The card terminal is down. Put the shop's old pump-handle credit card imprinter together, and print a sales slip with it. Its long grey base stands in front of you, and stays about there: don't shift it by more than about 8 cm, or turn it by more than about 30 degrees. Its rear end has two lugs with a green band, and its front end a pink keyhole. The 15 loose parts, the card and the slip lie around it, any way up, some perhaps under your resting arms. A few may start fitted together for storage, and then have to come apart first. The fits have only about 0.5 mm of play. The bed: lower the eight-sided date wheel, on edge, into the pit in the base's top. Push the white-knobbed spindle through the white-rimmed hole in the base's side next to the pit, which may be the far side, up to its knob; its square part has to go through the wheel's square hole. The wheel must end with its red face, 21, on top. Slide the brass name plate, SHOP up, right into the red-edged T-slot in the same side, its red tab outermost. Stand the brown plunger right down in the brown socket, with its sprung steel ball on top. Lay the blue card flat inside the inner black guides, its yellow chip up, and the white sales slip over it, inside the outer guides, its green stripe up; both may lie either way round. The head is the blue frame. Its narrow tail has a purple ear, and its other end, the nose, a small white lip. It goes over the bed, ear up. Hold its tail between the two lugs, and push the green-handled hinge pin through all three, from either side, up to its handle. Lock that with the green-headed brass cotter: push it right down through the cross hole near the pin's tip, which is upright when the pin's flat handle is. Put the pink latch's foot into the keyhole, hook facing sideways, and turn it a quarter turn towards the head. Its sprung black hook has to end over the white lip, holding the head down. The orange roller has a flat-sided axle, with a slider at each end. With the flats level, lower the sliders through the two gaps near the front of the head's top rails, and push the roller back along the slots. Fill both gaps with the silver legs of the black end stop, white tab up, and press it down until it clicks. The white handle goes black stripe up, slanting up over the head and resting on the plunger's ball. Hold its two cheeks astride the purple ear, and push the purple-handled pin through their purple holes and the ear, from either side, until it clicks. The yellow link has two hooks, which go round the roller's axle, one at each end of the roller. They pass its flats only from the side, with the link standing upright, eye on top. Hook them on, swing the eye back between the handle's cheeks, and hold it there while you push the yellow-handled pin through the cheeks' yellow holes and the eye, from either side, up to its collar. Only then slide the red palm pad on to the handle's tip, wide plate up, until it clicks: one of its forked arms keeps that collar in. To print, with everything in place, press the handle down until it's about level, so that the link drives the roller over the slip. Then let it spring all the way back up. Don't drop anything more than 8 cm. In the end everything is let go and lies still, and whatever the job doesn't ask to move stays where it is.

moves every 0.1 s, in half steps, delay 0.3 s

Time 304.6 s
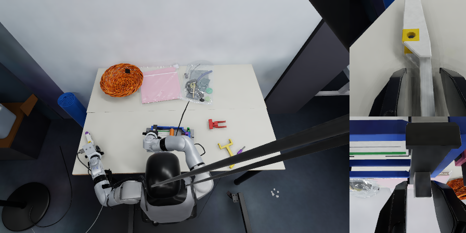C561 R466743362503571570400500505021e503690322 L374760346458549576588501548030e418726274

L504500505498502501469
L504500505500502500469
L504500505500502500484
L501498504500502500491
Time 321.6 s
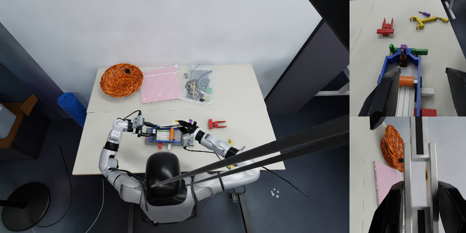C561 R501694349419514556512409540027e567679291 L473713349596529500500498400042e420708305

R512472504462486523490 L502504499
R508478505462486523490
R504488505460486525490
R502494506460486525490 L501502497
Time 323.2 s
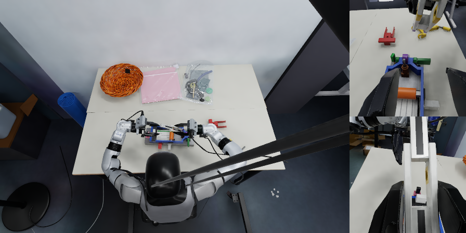C561 R493709348400505505504486599027e562697307 L477713349597526500500499400042e421710305

R488528509486498509490
R495518508490500508490
R496512508492500507490
R496510508496502506490
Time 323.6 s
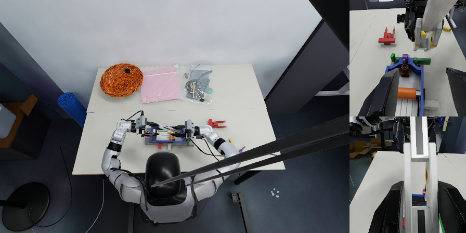C561 R490717348400502502501495600027e558702310 L477713349597526500501499400042e421710305

R496508508496502506490
R496508508496502506490
R496508508496500506490
R496510506496500506490
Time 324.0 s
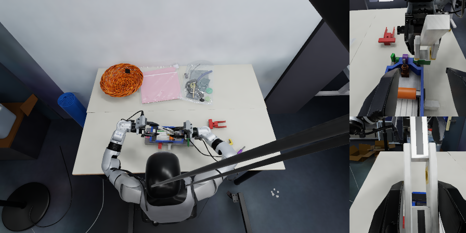C561 R489719348400501501501498600027e556705311 L477713349597526500501499400042e421710305

R498506505
R500500506
R502496506
R501496504
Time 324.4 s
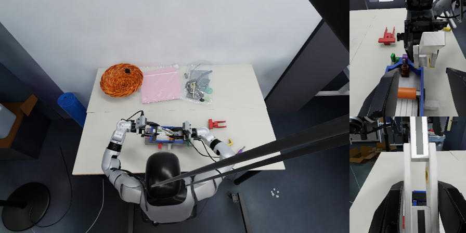C561 R488722348400500500500500600027e555707312 L477713349597526500501499400042e421710305

R501494504
R501494504
R501496504
R501496504
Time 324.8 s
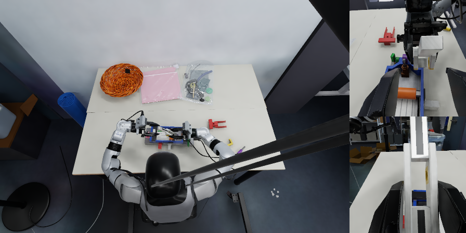C561 R488722348400499500500500600027e555707312 L477713349597526500501499400042e421710305

R501496504
hold
hold
hold
hold
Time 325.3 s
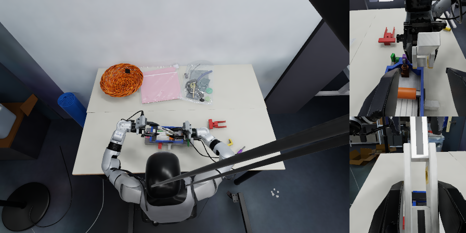C561 R488722349400498501501500600027e555707312 L477713349597526500501499400042e421711305

L516508498
L531514497497498497500
L526514497
L523512498
L523508500
L519508499
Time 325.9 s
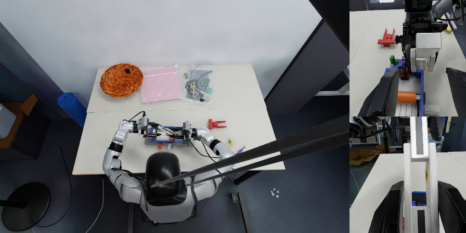C561 R488722349400498501501500600027e555707312 L481715349597524501501498400042e422712305

L517506500
L515506501
L517506500
L517504500
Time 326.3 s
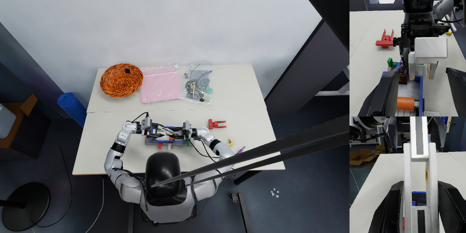C561 R488722349400498501501500600027e555707312 L483716348597524501502497400042e423713306

L517504500
L518504502
L511502502
L507502502
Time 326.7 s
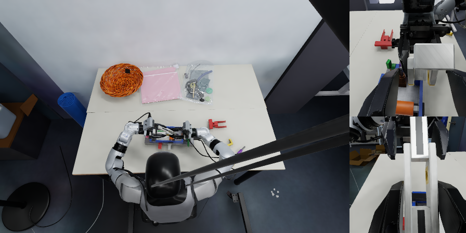C561 R488722349400498501501500600027e555707312 L487717348597524501502497400042e424714306

hold
L503500501503500501470
L503498501502500499470
L503498501502502499483
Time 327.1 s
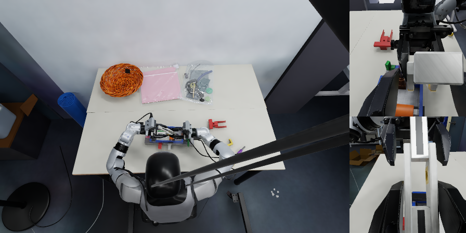C561 R488722349400498501501500600027e555707312 L487717348597524501502497400036e425714307

L502498499502502499487
L503498501502500499487
L502498499502500499487
hold
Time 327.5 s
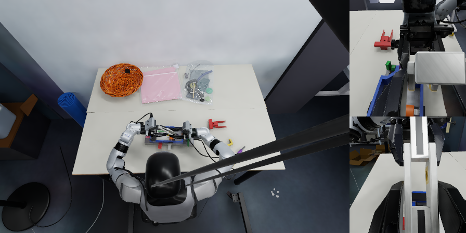C561 R488722349400498501501500600027e555707312 L488717349597524501502497400027e425714307

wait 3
R499500498500500500514
R499500498500500500514
R499502498500500500510
L497502503
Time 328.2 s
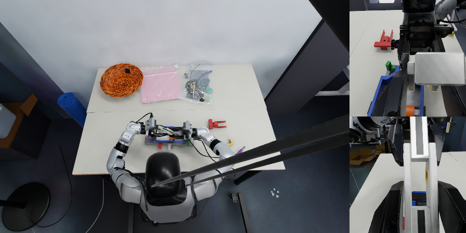C561 R488721349400498501501500600030e555707312 L488717348597524501501498400027e425714307

L497502503
L496502501
hold
hold
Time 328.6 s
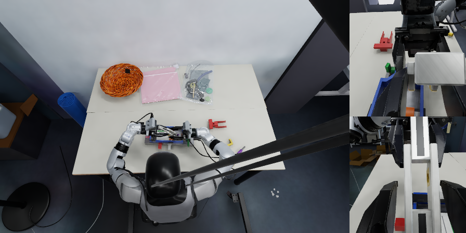C561 R488721349400498500500500600040e555707312 L488717348597523501501498400027e425715307

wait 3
R526494501
R551486500
R566474499501500497500
R564468500505500496500
R550474492512500485500
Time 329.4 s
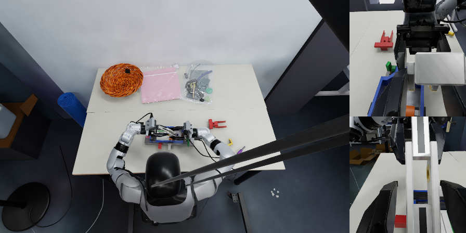C561 R492721348400499501501500600040e556706311 L488717348597524501502498400027e425715307

R536482487517498477500
R530494483522498468500
R529502485523498464500
R534508488522498462500 L516484509500502506490
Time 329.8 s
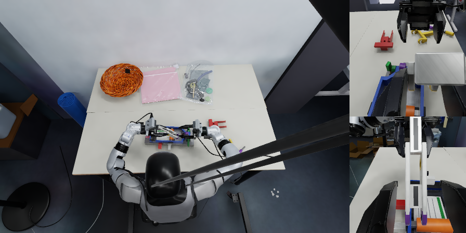C561 R503717348401510502501492600040e562699306 L488717348597524501501498400027e425714307

R537512491522500462500 L532470518502504510490
R538516494519500465500 L552476530500506517490
R535516498517500466500 L561496539499504520490
R527512498514500474500 L551508534499502520490
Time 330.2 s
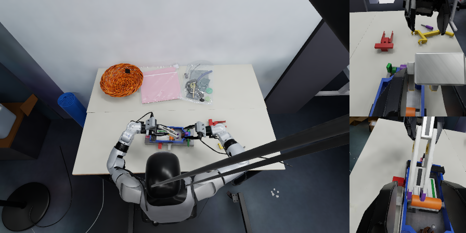C561 R509717346405530504497479598040e565693303 L490713349597525500500500400027e427712310

R534514500515502471500 L543528531499502520490
R542518504518502468500 L543540531499502520490
R550518507520504463500 L532546524501502515490
R551518507520502461500 L513546517502500510490
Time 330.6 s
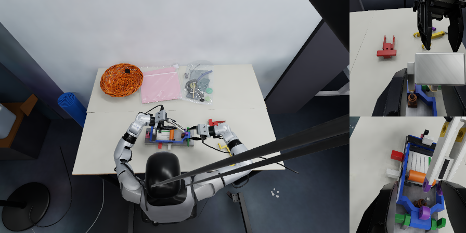C561 R516720346413548509492469595040e566688299 L502713355594535496496499400027e437707318

R554516508519504459500 L503530508502500506490
R557518509519504459500 L503516501
R559516510519504459500 L502508499
R560514512519502459500 L502506499
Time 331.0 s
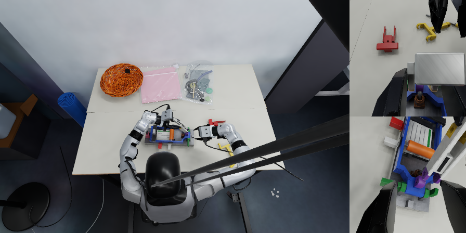C561 R525722347427566517484459590040e567685296 L504719358592539496496498400027e441706319

R562510513519504459500 L502504499
R563508515520504461500 L502504499
R563506515519504459500 L503502501
R561504516521502458500 L503500501
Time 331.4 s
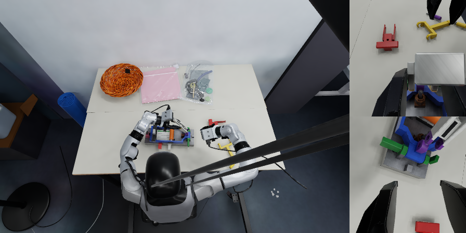C561 R534725348443578525475455586040e568682293 L504719358592539496496498400027e441707319

R564500517521504458500
R565498519521504458500
R565494519519504459500
R565490519519504459500
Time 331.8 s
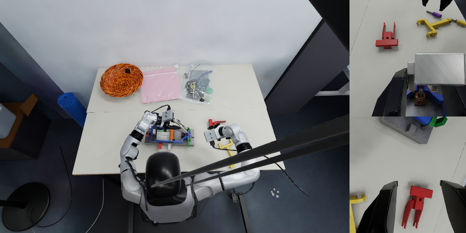C561 R544725350464586535465452580040e568680291 L504720358592540496496498400027e442707320

R560488518520502461500
R553488517518502463500
R543490512515502471500
R536490510513504476500
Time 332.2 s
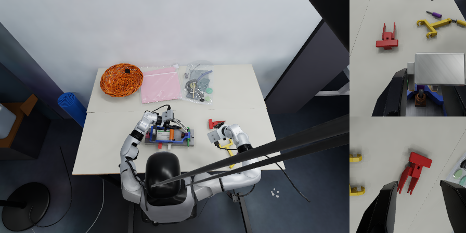C561 R554724353486588546452453574040e568678288 L505719358592540496496499400027e442707320

R531490510509504479500
R527492509508502482500
R524492508509502484500
R520492508506502487500
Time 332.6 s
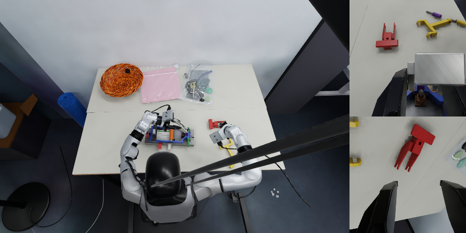C561 R559723355499585552446456571040e568678287 L505719358592540496496499400027e442706320

R522494507506504487500
R524496506508504486500
R522498507508502486500
R516500503503502490500
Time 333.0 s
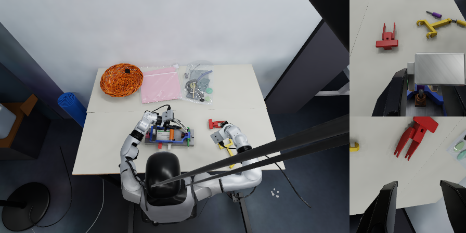C561 R562722356505583555442457570040e568677287 L505719358592540496496499400027e442706320

R513500500
R508502499
R508502499
R508500499
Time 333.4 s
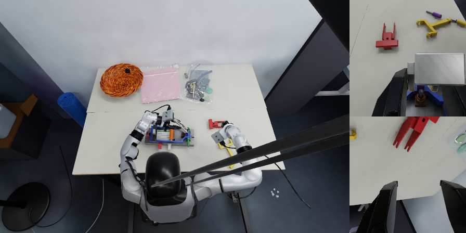C561 R563722357508582557440458569040e568677287 L505719358592540496496499400027e442706320

R506500500
R506500500
R504500500
hold
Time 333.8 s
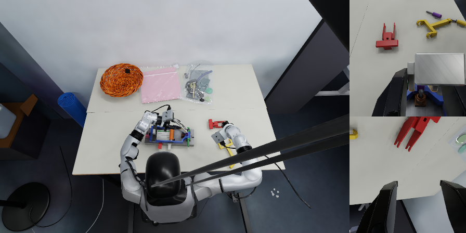C561 R564722356509582557440459569040e568677287 L505719358592540496496499400027e442706320

hold
hold
hold
L499506498
